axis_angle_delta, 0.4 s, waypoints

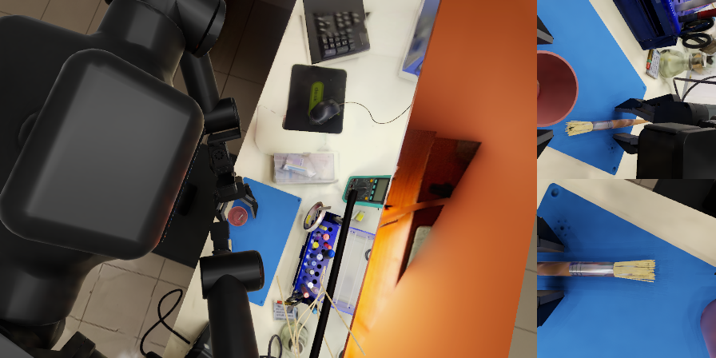R 179 -159 22, 6 -12 -99, 88 48 0, 37. L 145 -7 32, 49 -71 -50, -82 -57 0, 77. Camera 237 -18 952, -6 16 -99, 94 33 0

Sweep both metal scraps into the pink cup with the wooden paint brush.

right position: 0.0 0.0 1.2; rotation: 0.62 0.79 -0.06 0.1; gripper: 3.7
left position: -0.3 0.5 1.0; rotation: 0.43 -0.28 0.86 0.1; gripper: 7.8
